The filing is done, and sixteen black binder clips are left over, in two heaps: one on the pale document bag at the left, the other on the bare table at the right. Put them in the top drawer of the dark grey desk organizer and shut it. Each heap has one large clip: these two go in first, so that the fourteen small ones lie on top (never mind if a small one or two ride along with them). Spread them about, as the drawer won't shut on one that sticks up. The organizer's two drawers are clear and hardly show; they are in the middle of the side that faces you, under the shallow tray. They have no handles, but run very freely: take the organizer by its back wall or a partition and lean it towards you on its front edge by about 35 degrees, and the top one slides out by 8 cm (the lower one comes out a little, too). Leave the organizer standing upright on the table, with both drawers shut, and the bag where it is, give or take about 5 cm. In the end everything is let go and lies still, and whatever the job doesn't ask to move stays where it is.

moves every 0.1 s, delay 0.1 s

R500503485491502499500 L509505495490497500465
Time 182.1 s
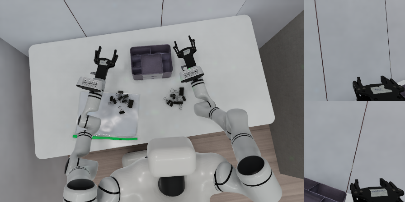C580 R533759368471506596592475529062e576711262 L449751353519506598598506481062e434717226

R500505471481504498500 L518509491479494500466
R501500462475506503500e555494477 L532509483468490499479
R491495459476503504500e541491484 L522504488478493500495
R487493453473503504500e529484501 L532506484471491499500
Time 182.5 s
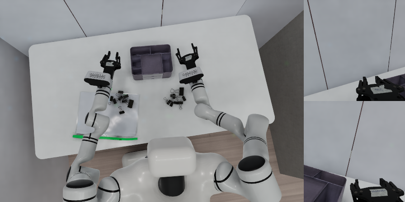C580 R537764358481531593593477527062e590709258 L456756349510535593599502489029e436719221

R489493464481502503500 L521507489479493500500
R494496457476504500500 L535503488475493499500e516491548
R500506439463508497500 L536513482464489499500e522475578
R495497435461507497500 L536502489471494501500
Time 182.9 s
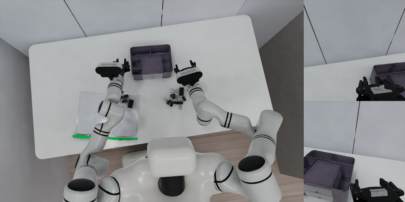C580 R536767337488568572596489527062e596703263 L465762342499569572600498504028e444717232

R496496438461507497500 L529499494480497501500
R500498443463509497500 L513502496489497501500
R501500447465509497500 L506499500e492489514
R501502460474507497500 Le483492508
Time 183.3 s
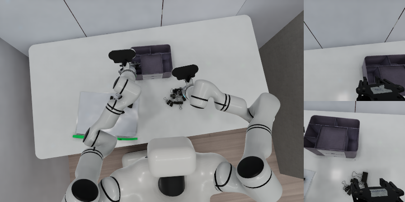C580 R535768308497597522598499520062e588695276 L474763339495585552600500510028e451709252

R501502474482505498500e488493509 L495499502
R500501487491502499500e495495505 L497499502
hold
R502500501
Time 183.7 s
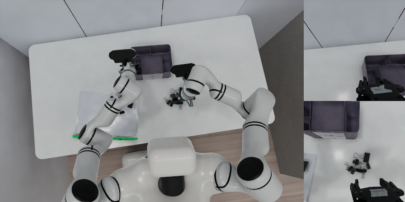C580 R534769298499600500599501515062e583693279 L474763339495585552600500510028e448707254

hold
hold
hold
hold
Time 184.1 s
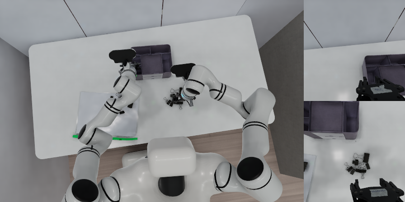C580 R535769298500600500599500515062e583693279 L474763339495585552600500510028e448706254

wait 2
L499508508
L498516515
L497521517
L498523516e497489511
L499520513e495489511
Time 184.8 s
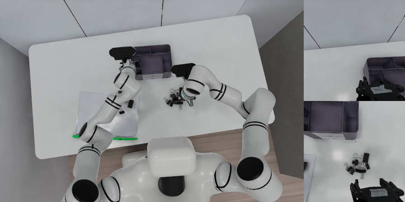C580 R535769298500600500599500515062e583693279 L474770345495585552600500510028e449705256

L495514512
L497507507
L501503501
L502500500
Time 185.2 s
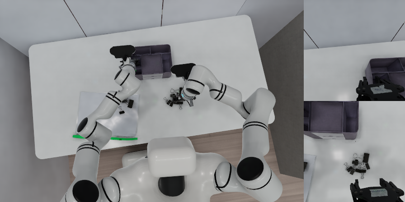C580 R535769298500600500599500515062e583693279 L472775349494585552599500510028e448702259

L502500500
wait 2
L501499500500500500472
L501499500500500500472
L500500500500500500485
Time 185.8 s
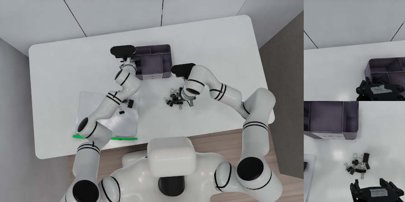C580 R535769298500600500599500515062e583693279 L473775349494585552600500510008e448702259

hold
L501495495508501500500e481509488
L501490490515502501500e471519474
L500491487516504501499
